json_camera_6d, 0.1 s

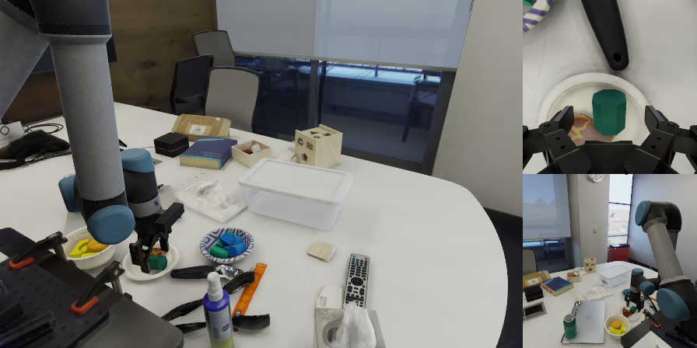R -276 222 892, 2 89 46, -29 44 -85, 80. Camera 641, -2 -89 -46
{"arm": {"position": [-0.276, 0.222, 0.892], "rotation": [0.957, 0.111, -0.268, -0.289, 0.443, -0.849], "gripper": 0.080}}

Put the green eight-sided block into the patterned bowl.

{"arm": {"position": [-0.275, 0.223, 0.893], "rotation": [0.957, 0.112, -0.269, -0.290, 0.442, -0.849], "gripper": 0.076}}
